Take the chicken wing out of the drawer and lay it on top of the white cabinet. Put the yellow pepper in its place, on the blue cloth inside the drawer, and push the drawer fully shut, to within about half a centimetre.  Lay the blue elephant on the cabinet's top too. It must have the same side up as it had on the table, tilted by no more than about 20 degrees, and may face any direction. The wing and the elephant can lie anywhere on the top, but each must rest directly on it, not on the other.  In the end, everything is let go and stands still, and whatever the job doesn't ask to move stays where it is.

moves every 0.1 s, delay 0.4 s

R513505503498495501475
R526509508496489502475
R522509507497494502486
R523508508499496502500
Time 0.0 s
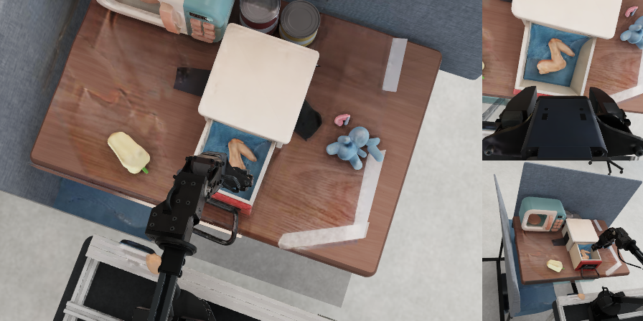C581 R495752285520596521403517516056

R528509509499493502500
R535511509498494502500
R523507508499496501500
R524507508500496501500
R529509509499492501500
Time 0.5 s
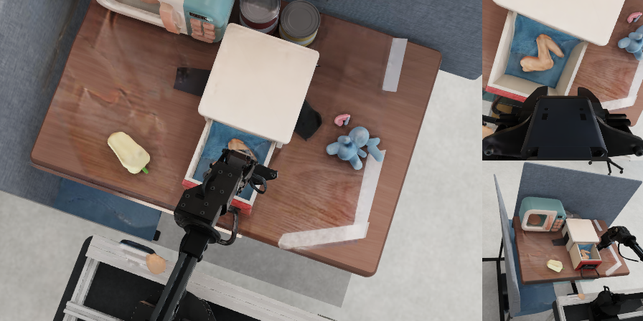C581 R505757286515598516401515499032

R535512510498493502500
R523508508499496502500
R523508507499495501500
R528510509498492502500
R534512508497493503500
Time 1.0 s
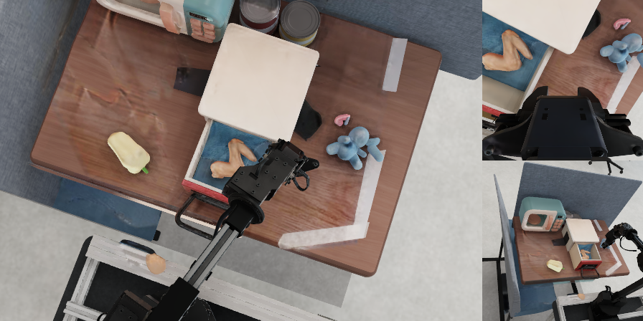C581 R521763289510599512402511485032

R522509506498496502500
R521508506498495502500
R528510508498492502500
R531512508498493502500
R522509505498496502500
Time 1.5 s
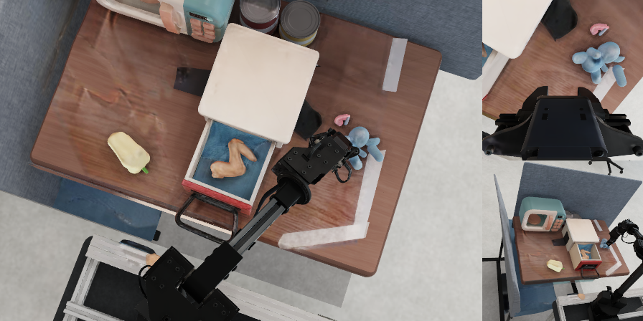C581 R533768292507599509404509475032

R517507506499495502500
R516507505499494501500
R515507504498496501500
R511506503498497501500
R509504504499497500500
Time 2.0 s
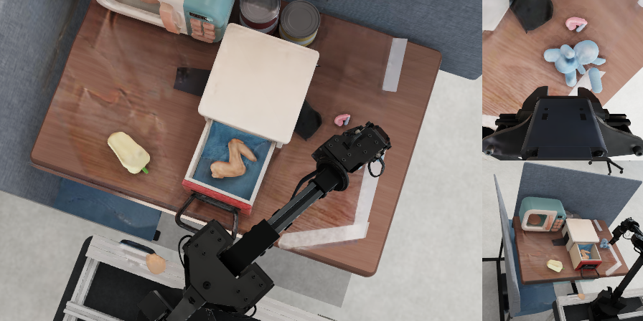C581 R545773294504600505407506465032

R508503503500497500500
R508502502499497501500
R508502501
R508503502499497500500
R506502502499497500500
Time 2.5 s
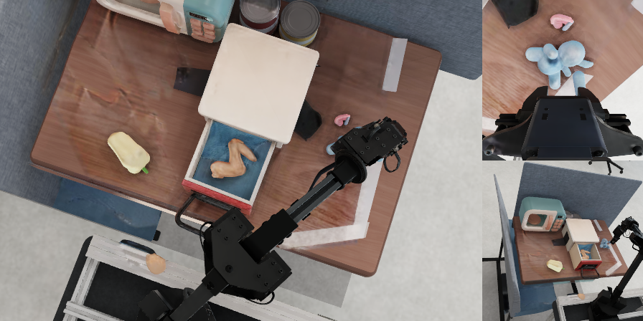C581 R551776296503600504409504459032

R504500502
R502499501
R502498500
R501498500
R501498500
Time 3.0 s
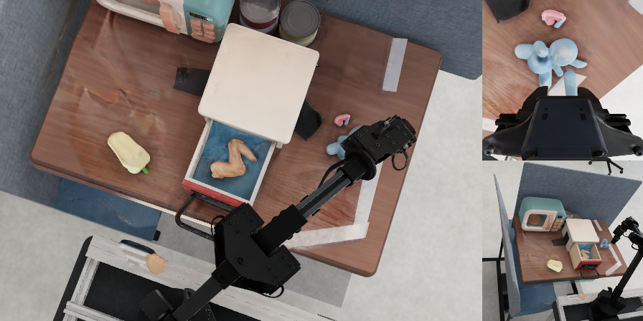C581 R553778296501600502410502457032

hold
R501498501
hold
hold
hold
hold
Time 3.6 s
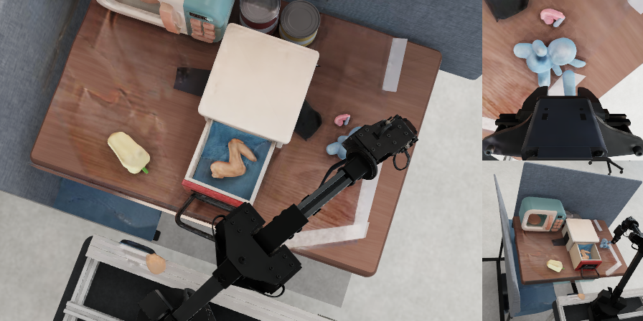C581 R553778296501600502410502456032

R504507501499497501500
R507512502498494501500
R506510501498496501500
R502509499
R500508500
R499509500
R499509500
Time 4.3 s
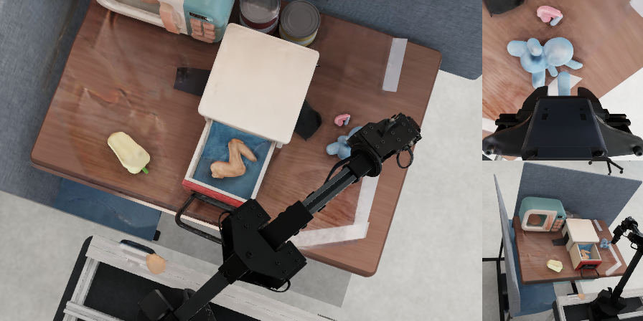C581 R555780297500600501413501451032

R500509501
R500509500
R498510500
R498507499
R498504500500500500468
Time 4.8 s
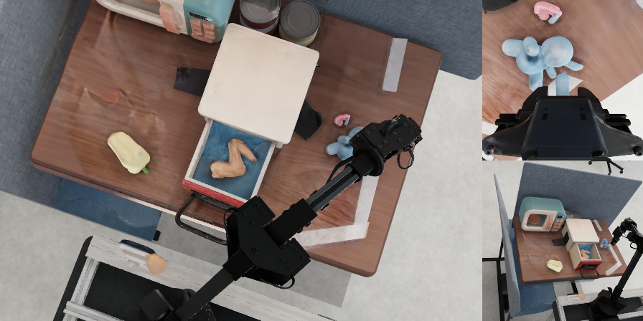C581 R556783297500600500413500451032

R498502501501500500468
R499502500501500500482
R499503500500500500490
R499502500500500500490
R499501500501501500491
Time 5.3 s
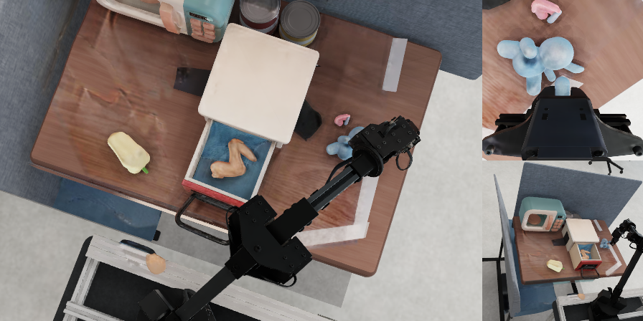C581 R556785297500600500413500451012

hold
hold
hold
hold
hold
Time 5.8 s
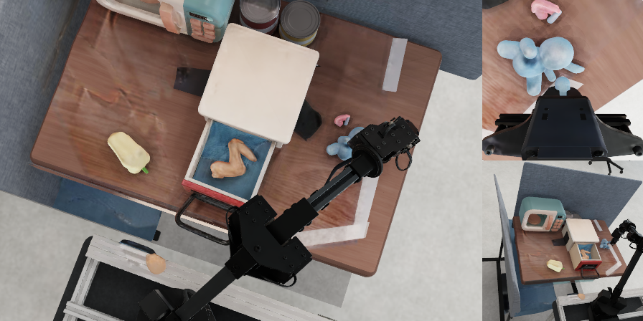C581 R556786297500600500413501451010

R502483501500506499491
R503466503501512498491
R497455506501516499491
R493445509501516498491
R486449511501517497491
R480456512501518498491
R471468513500515499491
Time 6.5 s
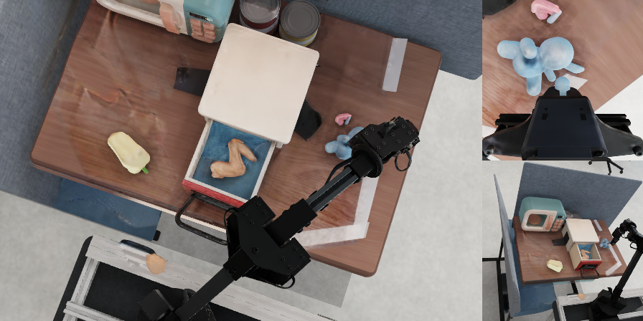C581 R555782296498600499408498461010

R468477512499514499491
R473484510499510500491
R471490510499510501491
R468493512500513500492
R470493512500511499491
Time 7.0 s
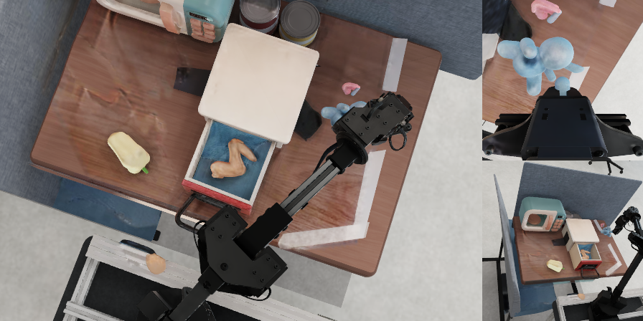C581 R547762301501600500400501494010

R469494513500510499491
R468496512500512499491
R469497511500511500491
R474498511500510499491
R480499509501509499492
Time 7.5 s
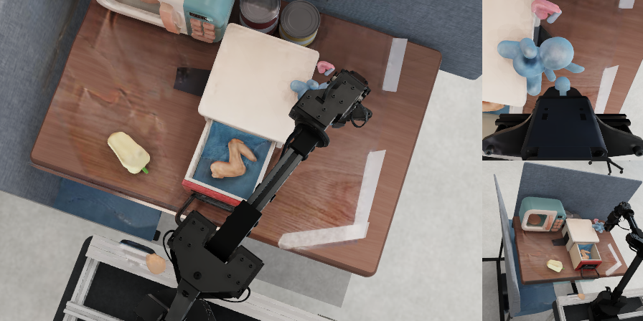C581 R532758306500600499401500517010

R483500508501508499492
R485500507501507499491
R490499505501504499492
R493501503500504499491
R496503503500505499491
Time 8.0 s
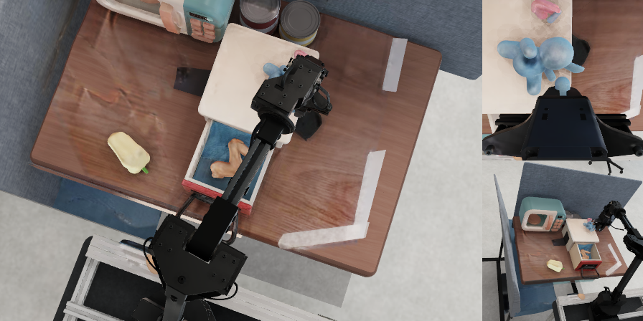C581 R519758311499600498408500538010

R496505502500505499491
R496505503500505500492
R496506502500505500492
R496505502500503499492
R497503502500501500523
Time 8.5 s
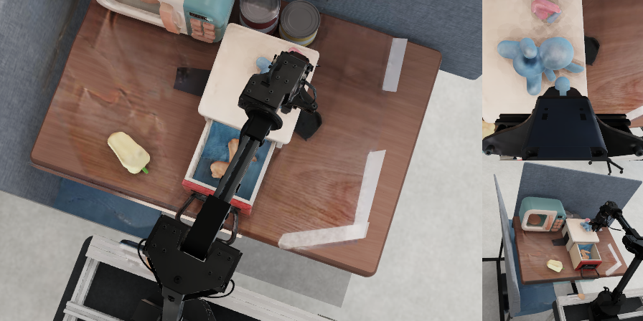C581 R516759312499600498411500546010

R497501501500500500523
R498500501500500499516
R498499501
R499499502
R499499502
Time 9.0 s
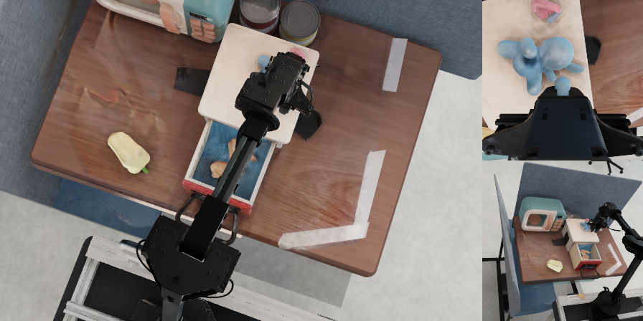C581 R515761313500600498414501551029

hold
hold
hold
hold
hold
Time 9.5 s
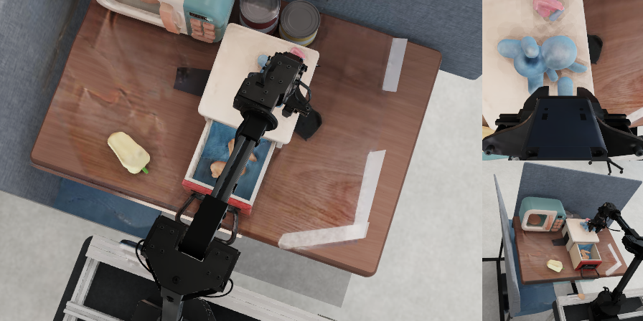C581 R515761313500600498414501551031

R501484501
R502466501501500499500
R493470493501506500500
R486480485501512501500
R478491477500512501526
R475500473500510501526
R476503475500508501514
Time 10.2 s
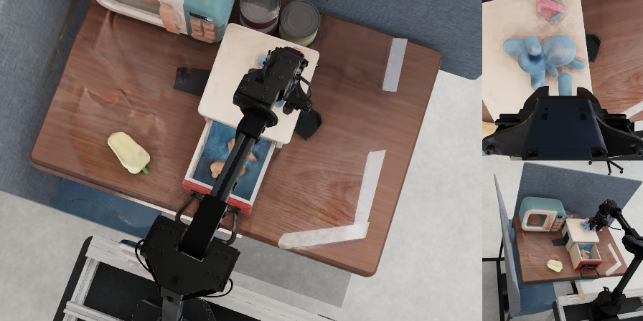C581 R515754313501600499416501555031

R483500482501505500500
R487504486501505500500
R490508489501505500500
R491509489499504501500
R493507491500503501500
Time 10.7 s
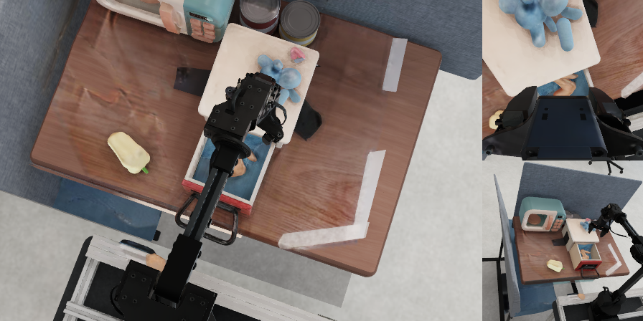C581 R505752303500600499427501568055

R494505493500503500500
R494504494
R494504495500502500500
R496504494500503500500
R496504494
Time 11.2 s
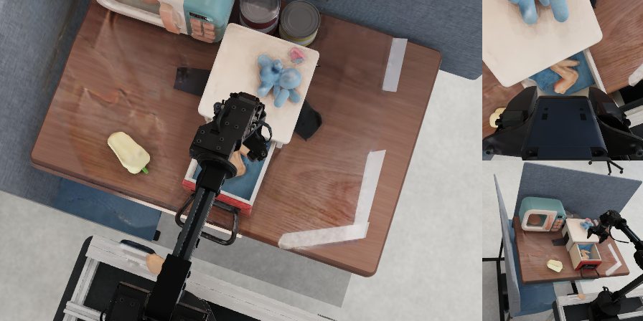C581 R501755298500600500432500574055

R497503496500501500500
R498501498
R499501498
hold
hold
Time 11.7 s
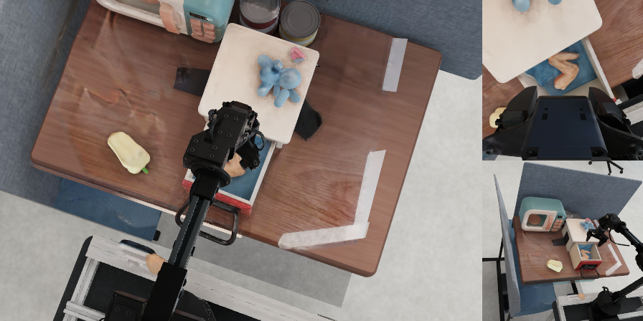C581 R499757296500600500435500576055

hold
hold
hold
hold
hold
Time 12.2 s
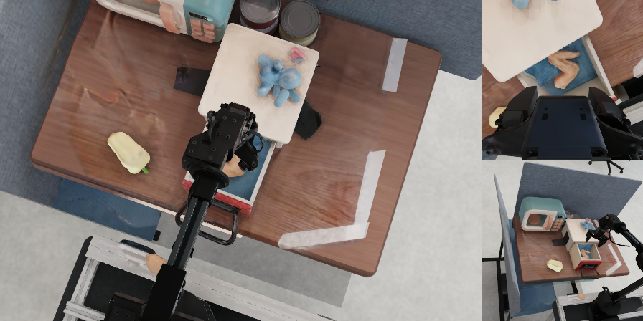C581 R498757296500600500435500576055

R498512500500505501500
R498524499500509501500
R496533496499509501500
R496536496499508501500
R496533496499506502500
R497528497499503502500
R499523498
R499520499
R499517499
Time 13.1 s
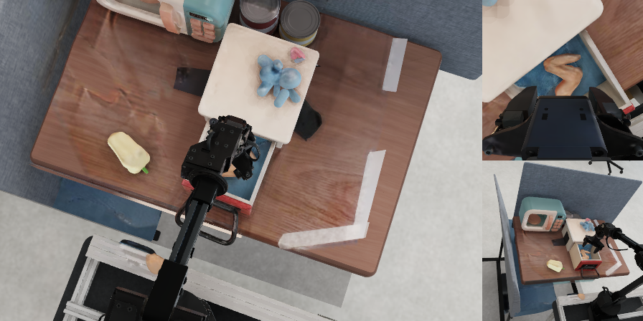C581 R498769295501600503446498584055

R498513499
R499511499
R499510500
R499510499
R499509499
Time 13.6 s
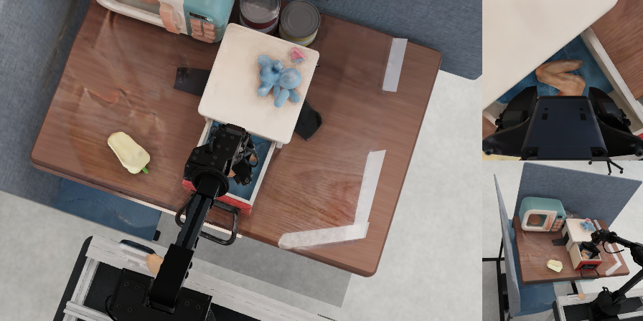C581 R498779294501600502447499585055

R498509499
R498509500
R499507499498501501460
R499506498498501501460
R499505499499501501460
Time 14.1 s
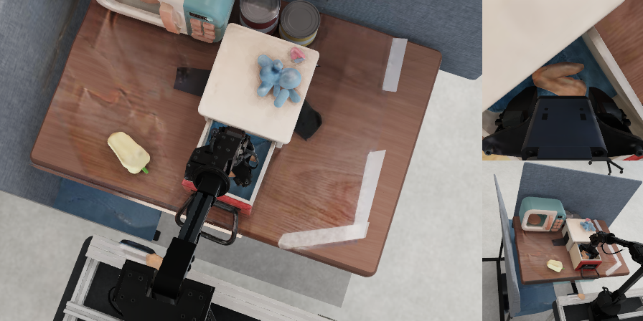C581 R498782294501600503447498584055

R499504499499501501461
R499504499499501501461
R499504499498501501461
R499502499
R499502499
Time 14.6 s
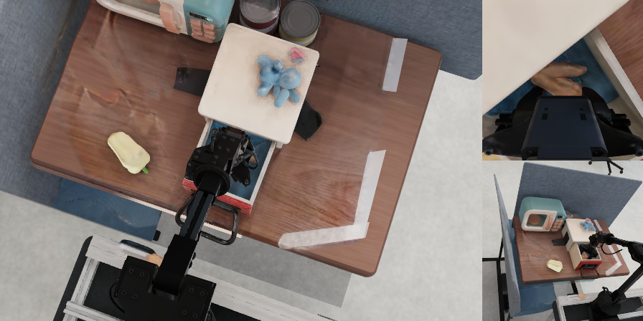C581 R498783294501600503447498585041

R499502500
hold
R500481503502500500490
R501460506504499500490
R501444505505496499490
R502434507506493498490
R501441510505490498490
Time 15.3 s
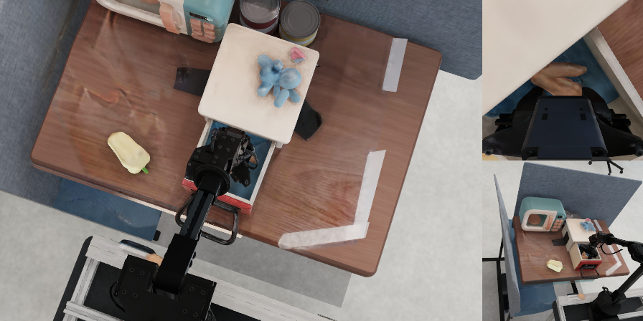C581 R497783294501600502447499585041

R501450516505488498490
R500470527503487499490
R500486535501488499490
R500494529500491499490
R499501525501493499490
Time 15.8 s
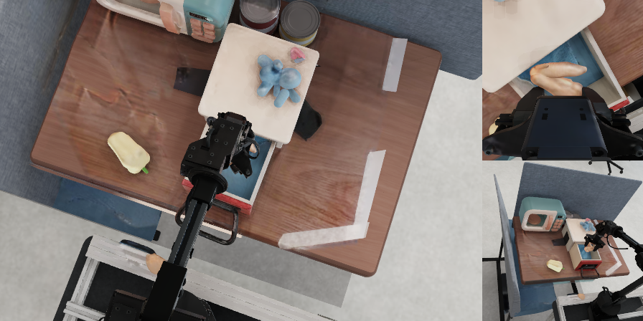C581 R497761296499600501439499579041

R499500525503493499490
R499500524503493499490
R500499519502494499490
R500498516502495499490
R500499512503496499490
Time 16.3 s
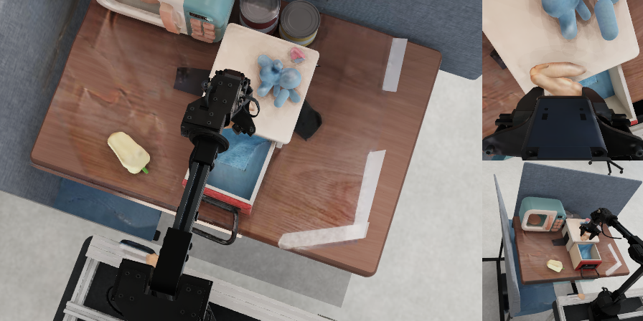C581 R497759309500600502429499570041

R500500508503496500490
R501499505502496500490
R501499506503496499490
R501500507503496499490
R501502507503497499490
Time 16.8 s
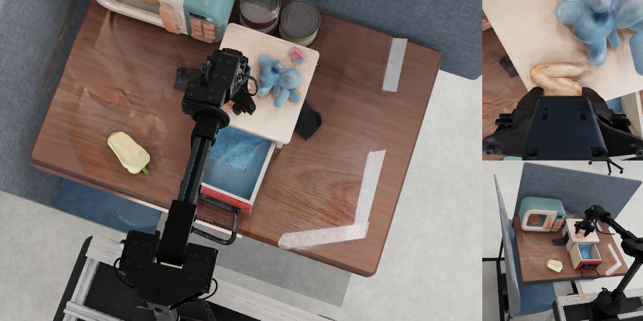C581 R496762315499600500424499564041

R500502506502497499490
R501501504502498500517
R500500503501498500517
R500499504502499500514
R501496502
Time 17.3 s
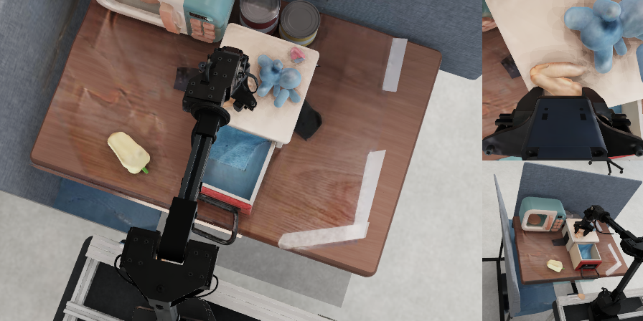C581 R497763317500600502421498561041

R500493502503499499500
R500495502
R500496502
R500498500
hold
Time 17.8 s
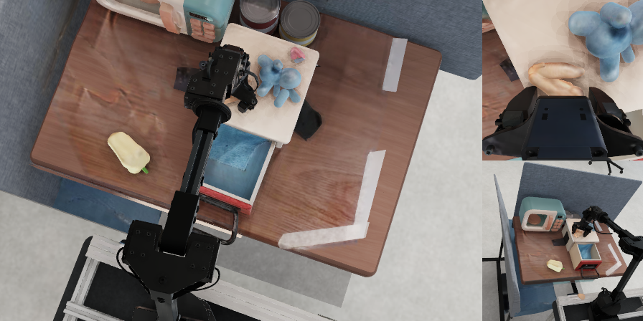C581 R497765318499600501420499560055

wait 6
R500486500
R500471500
R498472499500492500500
R496480498500483500500
R489493493498481500500
R482499489498482500500
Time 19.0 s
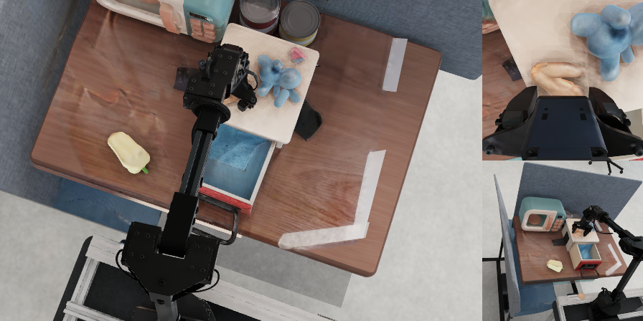C581 R496763318499600502420498560055

R475502486499481500500
R472506484499481500500
R472509483498481500500
R471510484499480500500
R472512484499481500500
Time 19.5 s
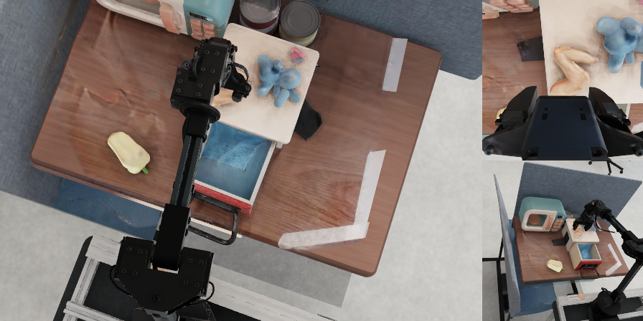C581 R490755316500600503405499530055

R471512484499481500500
R472512484499481500500
R472514484498480500500
R473516484498481500500
R474518485499481500500
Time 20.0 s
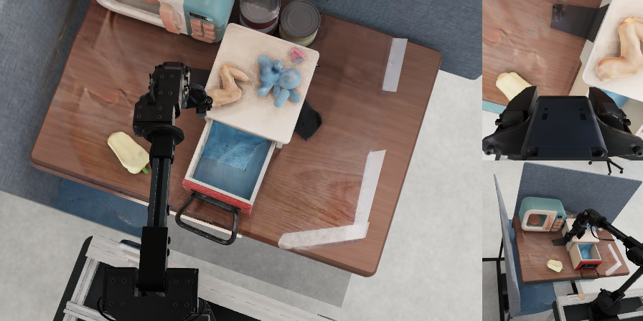C581 R477759309499600502400499499055

R478519487498483500500
R484519489497486500500
R488517491498489500500
R492513493498493499500
R494512494497494499500
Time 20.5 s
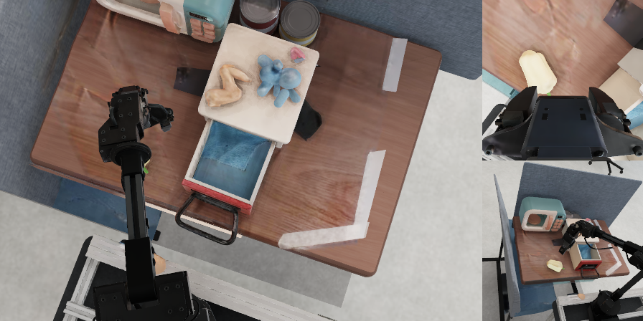C581 R463766302499600501408499461055

R496512495498494500500
R497513495498495500500
R497511495498495500500
R497510496498495499500
R497510496498496499500
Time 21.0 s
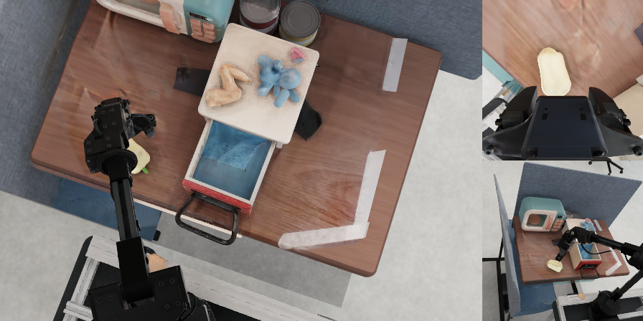C581 R459770300499600501414500449055

R497510496498495500500
R499508496498497500500
R500506496
R500504497
R499504498
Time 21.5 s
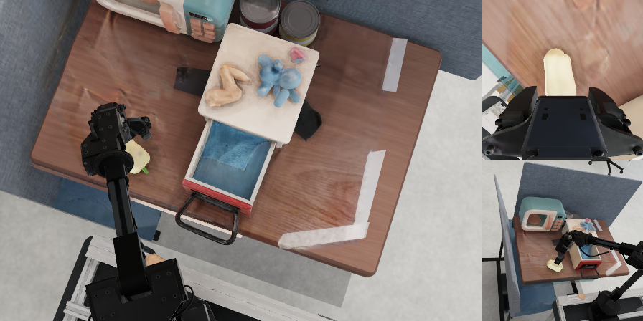C581 R457774300499600501419500441055

R500503497
R500503497
R500502498
hold
hold
hold
